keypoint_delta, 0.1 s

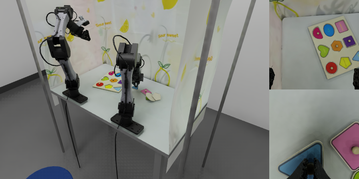R 10 724 1172, 2 95 30, 100 0 -7, 10. L -344 430 1323, 44 76 48, 73 0 -68, 93. Camera 787, 0 54 84, 100 0 0

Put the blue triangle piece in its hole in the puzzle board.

R465494506530495511510494507 L500500500503500497497500503
